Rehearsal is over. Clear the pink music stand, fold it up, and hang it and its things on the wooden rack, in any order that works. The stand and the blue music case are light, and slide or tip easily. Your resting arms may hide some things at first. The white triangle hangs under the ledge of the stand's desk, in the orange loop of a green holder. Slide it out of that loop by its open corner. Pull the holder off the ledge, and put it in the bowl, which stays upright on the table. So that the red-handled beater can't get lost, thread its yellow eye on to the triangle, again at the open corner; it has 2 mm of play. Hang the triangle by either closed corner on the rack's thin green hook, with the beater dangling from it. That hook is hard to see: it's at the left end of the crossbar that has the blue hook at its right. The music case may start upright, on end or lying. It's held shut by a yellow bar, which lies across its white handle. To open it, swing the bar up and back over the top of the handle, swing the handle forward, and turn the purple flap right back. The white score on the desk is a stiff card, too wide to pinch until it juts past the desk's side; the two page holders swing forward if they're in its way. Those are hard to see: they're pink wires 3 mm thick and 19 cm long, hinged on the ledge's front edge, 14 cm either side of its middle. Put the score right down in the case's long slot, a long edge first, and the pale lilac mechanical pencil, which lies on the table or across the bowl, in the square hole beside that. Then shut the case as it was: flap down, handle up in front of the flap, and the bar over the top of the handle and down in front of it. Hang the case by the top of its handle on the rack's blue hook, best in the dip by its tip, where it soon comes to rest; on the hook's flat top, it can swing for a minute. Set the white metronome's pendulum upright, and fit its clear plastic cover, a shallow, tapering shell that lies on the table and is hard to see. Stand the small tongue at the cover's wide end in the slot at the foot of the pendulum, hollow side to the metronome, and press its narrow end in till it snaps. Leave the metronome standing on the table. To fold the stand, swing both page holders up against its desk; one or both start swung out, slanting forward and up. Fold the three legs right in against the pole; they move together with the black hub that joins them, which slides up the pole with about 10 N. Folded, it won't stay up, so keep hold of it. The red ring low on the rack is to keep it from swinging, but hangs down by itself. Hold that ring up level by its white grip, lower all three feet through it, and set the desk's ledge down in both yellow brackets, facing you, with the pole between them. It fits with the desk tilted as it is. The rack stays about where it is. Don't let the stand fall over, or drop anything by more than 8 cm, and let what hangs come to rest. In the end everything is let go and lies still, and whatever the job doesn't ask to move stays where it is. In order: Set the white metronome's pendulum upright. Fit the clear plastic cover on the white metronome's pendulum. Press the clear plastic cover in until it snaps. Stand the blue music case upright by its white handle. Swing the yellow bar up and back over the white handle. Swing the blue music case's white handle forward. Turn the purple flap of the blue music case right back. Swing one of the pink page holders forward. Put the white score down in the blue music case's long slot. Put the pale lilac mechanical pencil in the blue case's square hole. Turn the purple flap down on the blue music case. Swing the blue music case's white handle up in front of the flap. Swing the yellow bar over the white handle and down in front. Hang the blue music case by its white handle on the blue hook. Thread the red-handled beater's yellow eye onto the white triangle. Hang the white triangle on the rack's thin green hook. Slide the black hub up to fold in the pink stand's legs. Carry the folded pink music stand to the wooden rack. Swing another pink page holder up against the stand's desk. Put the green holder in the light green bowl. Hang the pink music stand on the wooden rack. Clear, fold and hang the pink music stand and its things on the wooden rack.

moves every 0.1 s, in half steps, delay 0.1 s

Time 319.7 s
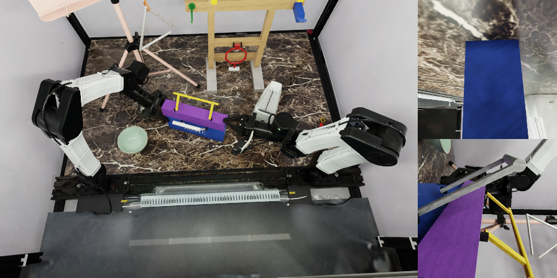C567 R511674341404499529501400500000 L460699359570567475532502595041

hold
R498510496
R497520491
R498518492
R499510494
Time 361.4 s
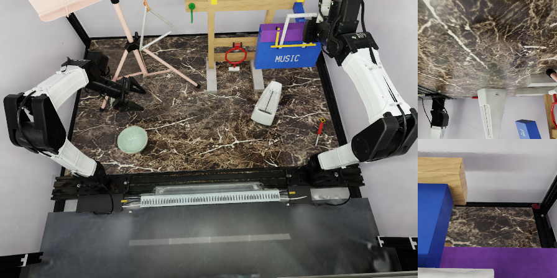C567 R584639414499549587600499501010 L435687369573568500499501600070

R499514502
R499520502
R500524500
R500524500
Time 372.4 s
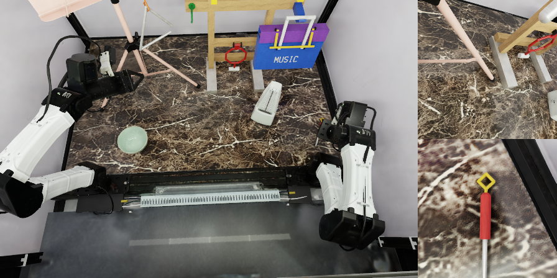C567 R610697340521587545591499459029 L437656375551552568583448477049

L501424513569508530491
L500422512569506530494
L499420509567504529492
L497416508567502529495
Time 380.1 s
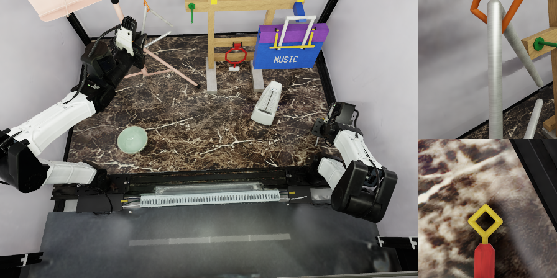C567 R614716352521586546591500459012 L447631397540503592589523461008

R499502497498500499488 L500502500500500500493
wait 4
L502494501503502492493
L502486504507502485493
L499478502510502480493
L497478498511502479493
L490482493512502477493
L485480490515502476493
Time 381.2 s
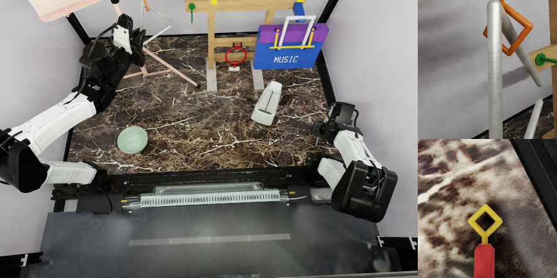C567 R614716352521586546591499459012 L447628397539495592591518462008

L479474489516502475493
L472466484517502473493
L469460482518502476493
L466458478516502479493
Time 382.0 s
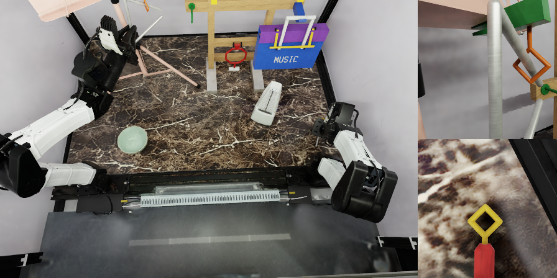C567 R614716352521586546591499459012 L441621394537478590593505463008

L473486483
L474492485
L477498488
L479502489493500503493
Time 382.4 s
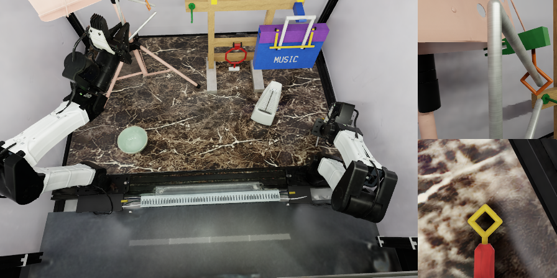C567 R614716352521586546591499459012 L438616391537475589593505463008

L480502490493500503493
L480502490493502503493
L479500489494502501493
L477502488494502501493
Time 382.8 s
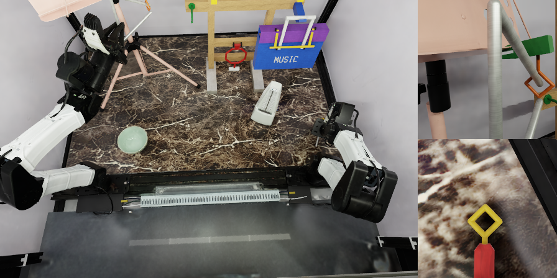C567 R614716352521586546591499459012 L435615390537475590593505463008

L478504483
L480506480493502503493
L486512470493502503493
L496520466492502505493
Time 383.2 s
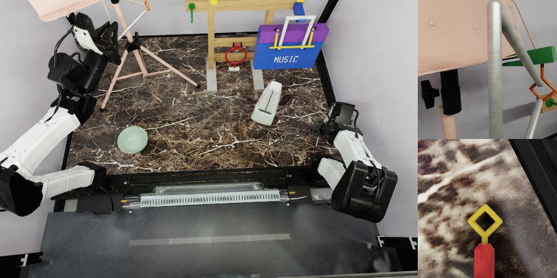C567 R614716352521586546591499459013 L432612387536474589593505464008

L500526467491502503493
L506526473491502503493
L506528480491500503493
L505528484491500503493
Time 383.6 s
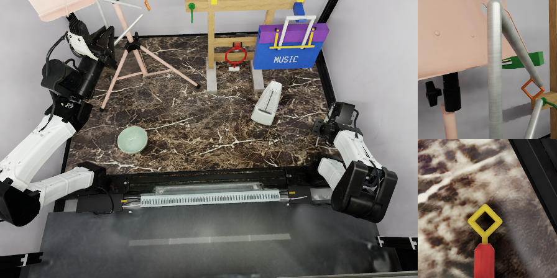C567 R614716352522586546591499459013 L431611381537473589593505462008

L503528488490498505493
L501526487491498506493
L503524485492498505493
L501526491492498505493
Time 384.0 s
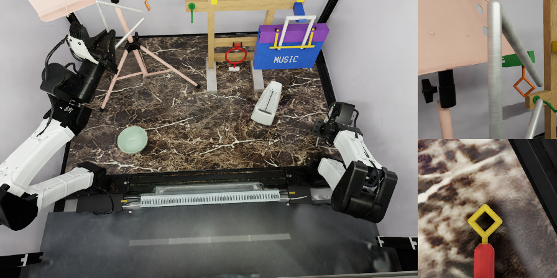C567 R614716352522586546591499459013 L432611379538474589592504462008

L501526498492498505493
L500528504491498506493
L500528504491498506493
L500526504491498506493
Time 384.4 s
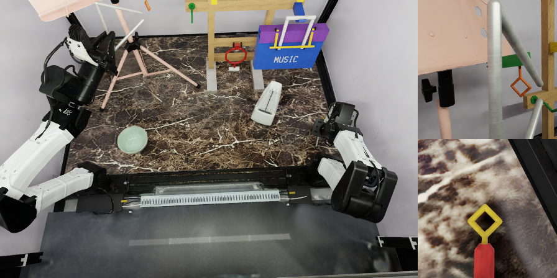C567 R614716352522586546591499459013 L432611377538473589592504462008

L501526503494498506493
L501522503494498506493
L499514502
hold
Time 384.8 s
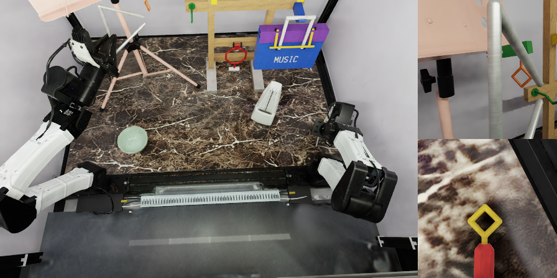C567 R614716352522586546591499459013 L432615378538477590592504462008

hold
L499494497
L501494498
L500494500
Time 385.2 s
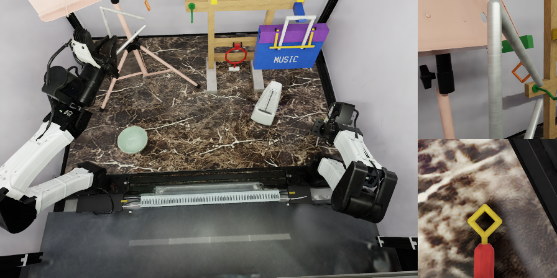C567 R614716351522586546591499459013 L432615378538478590593505462008

L500494500
L500494500
L500494500
L500494500
L500496500
L500496500
L500494500
L500496500
L500496500
L501496498
L500496500
L500494500
L500496500
R500468500 L518490488502512501493
R499438497 L534484477503524502493
R501430498 L538484474502526504493
R505406508 L548482469501534506493
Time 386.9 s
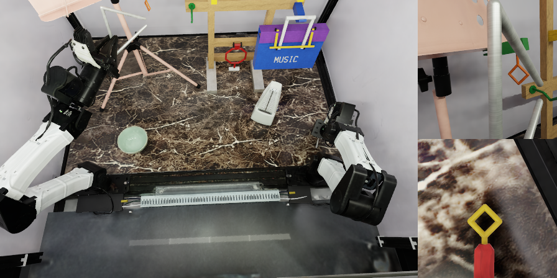C567 R614714349521588543591499459012 L434614377541477588591506459008

R507394514508500498490 L558484466499538509493
R505402518510500499490 L552492472497536508493
R501396520513498499490 L556496469495538511493
R498396518512496500490 L558504473492540512493
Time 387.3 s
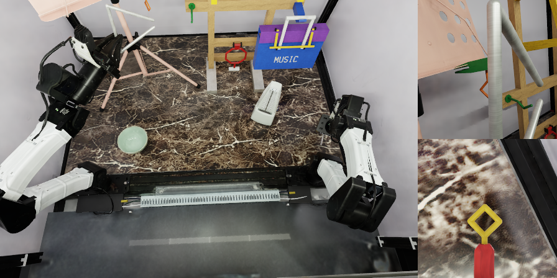C567 R613704348520589542591498459012 L440609373554475581584509447008

R499400521513496499490 L554510475491536513493
R480398535521484501490 L556508472491538513493
R460408543526474505490 L558510469491540513493
R457422544527474506490 L550508470492536512493
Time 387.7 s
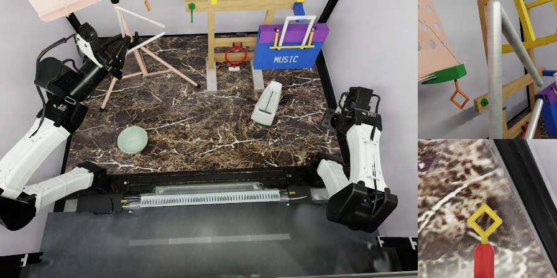C567 R612693348519589542592499460012 L446608370567478571574512434008

R445418555533466507490 L551508469492538512493
R437416561537464509490 L553510465491542513493
R446422558533468507490 L546510470491536511493
R441414562538466508490 L546510465490538512493
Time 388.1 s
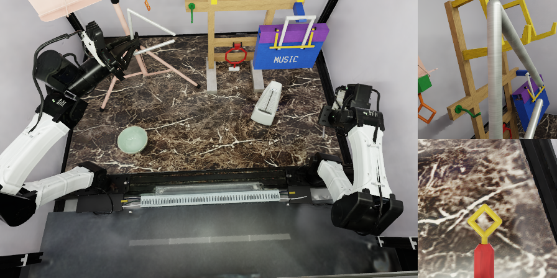C567 R605688351509586550596505474012 L453606366578481559562515423008

R437410564542464508490 L547512461490540512493
R447414561541470507490 L539510466491534511493
R437404564545466508490 L527514477492524509493
R433396566548464510490 L516520486490514508493
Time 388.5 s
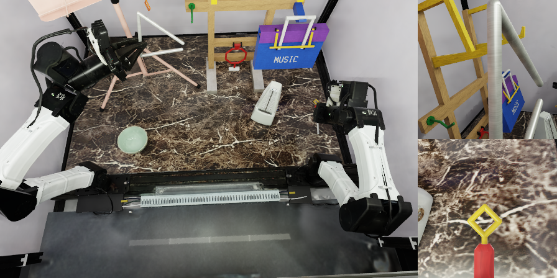C567 R597684354497583555599511489012 L459605362587484546548516414008

R441400562546468510490 L509518494491508506493
R434394562549466513490 L507516497492506505493
R428388560549464513490 L506516499492504505493
R435394556547466512490 L506516499492504505493
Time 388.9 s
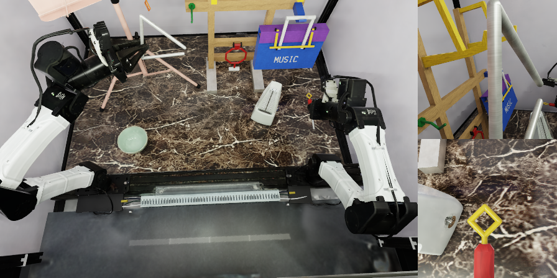C567 R589679358486578561599515503012 L460605361589485543545516412008

R428386556549464513490 L504514500493502503493
R425386554551464514490 L503510499494502501493
R430394550547468512490 L500504500
R421388549548464514490
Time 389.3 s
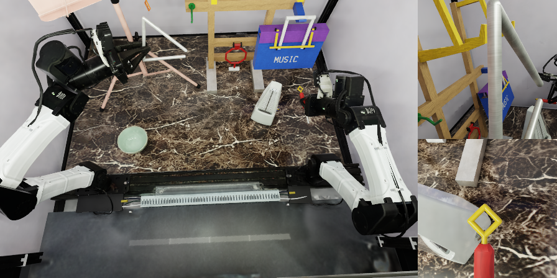C567 R580673361473571565596518520012 L460607361590488542544515411008

R419382548551464516490
R429386544547468516490
R419380541550464518490
R414376537551464521490
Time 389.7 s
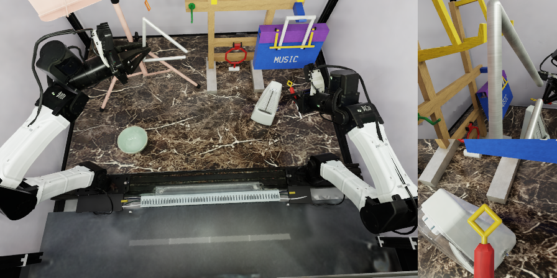C567 R571668363461564566592520535012 L460607361590488542543515411008

R418380535549466520490
R413378532548464521490
R409374530549464524490
R416376527548466526490
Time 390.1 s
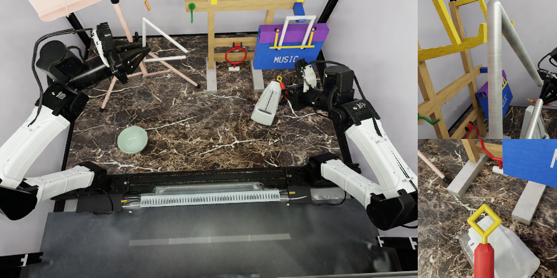C567 R561664365448556564584521549012 L460607361590488542543514411008

R409374522548466529490
R407370519550466530490
R409372515547468530490
R405368510548466533490
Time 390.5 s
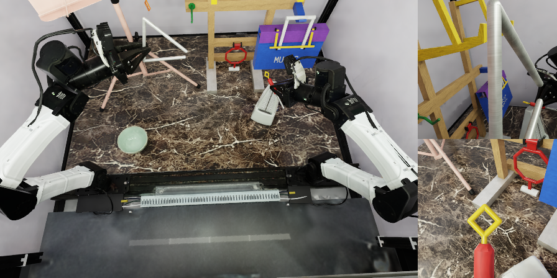C567 R550660366436548560575522563012 L460607361590488542543514411008

R405364510547468535490
R425372509542474532490
R434374507539478532490
R432370502539476535490
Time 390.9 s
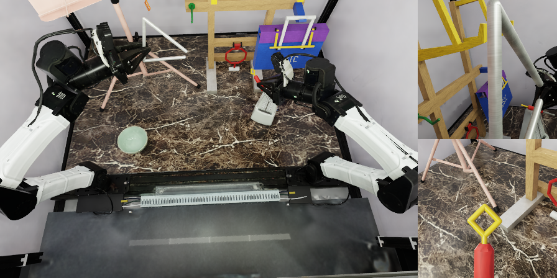C567 R539655366426540554564521574012 L460607361590488542543514411008

R414366497542470539490
R427376496539474535490
R434376495538478534490
R434368491540478538490
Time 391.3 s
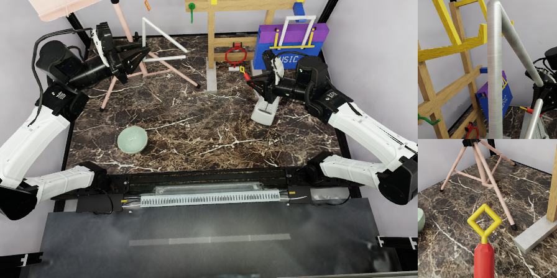C567 R530651366418531548555521581012 L460607361590488542543514411008

R417362485542472542490
R415366483541472543490
R413362480542472546490
R442368484538480541490
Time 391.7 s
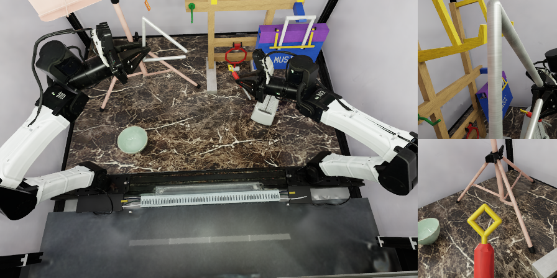C567 R519647364411522541545519587012 L460607361590488542543514411008

R438360479540478545490
R442362479538480544490
R429360471541476548490
R426362467540476549490
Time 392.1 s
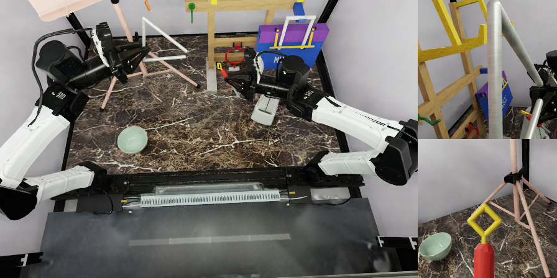C567 R510642362407510534535516592012 L460607361590488542543514411008

R435362465540476549490
R456368472536482544490
R470370473534486543490
R475374472532488542490
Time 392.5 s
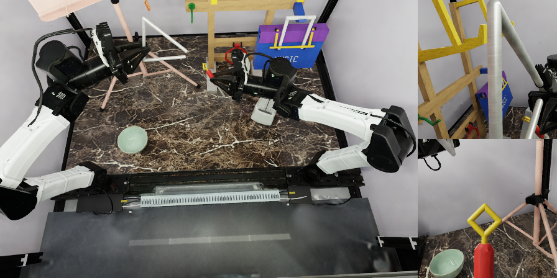C567 R500638359403499526525513596012 L460607361590488542543514411008

R474382471531488541490
R476392475527490539490
R483396479524492537490
R489396481525492535490
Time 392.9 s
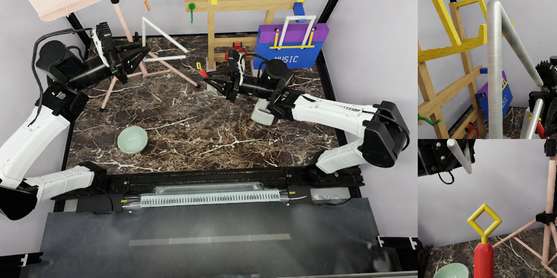C567 R495635357403491521520509597012 L460607361590488542543514411008

R491394480523492534490
R491396480523492534490
R491402477522492533490
R494408480521494530490
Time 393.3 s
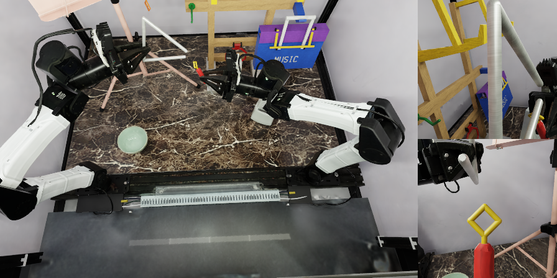C567 R492632356403486519518507598012 L460607361590488542543514411008

R499412483519494529490
R504412486519496526490
R506412487519496526490
R508414488517496525490
